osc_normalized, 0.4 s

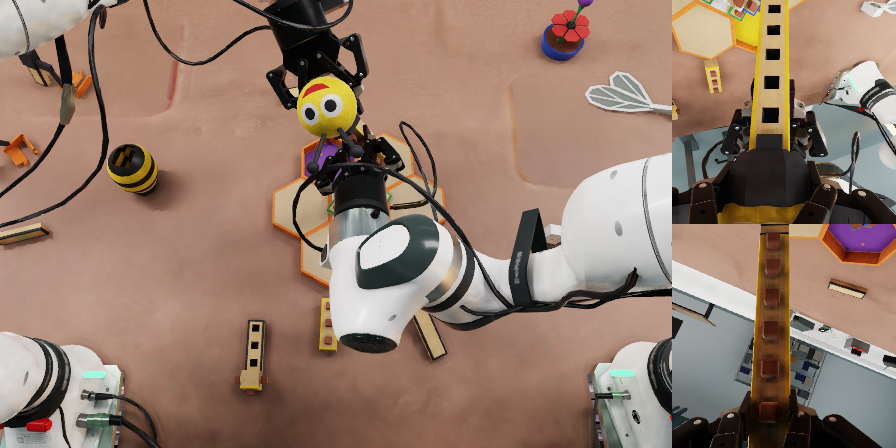R 342 -4 293, 95 2 -31, -14 91 -38, 32. L 332 24 368, -71 -38 -59, 17 -91 38, 63. Camera -89 19 1042, 36 1 -93, 0 -100 -2

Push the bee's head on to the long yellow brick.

[0.002, -0.003, -0.002, -0.001, 0.004, -0.004, 1.00, 0.001, 0.001, 0.003, 0.000, 0.000, 0.000, 0.47]
